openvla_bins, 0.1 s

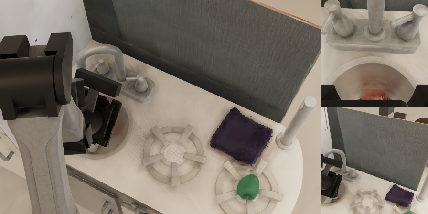R -135 48 1073, 26 -20 95, 91 36 -18, 41. Camera 971, 0 -42 -91

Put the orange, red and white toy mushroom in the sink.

128 125 124 132 129 127 192
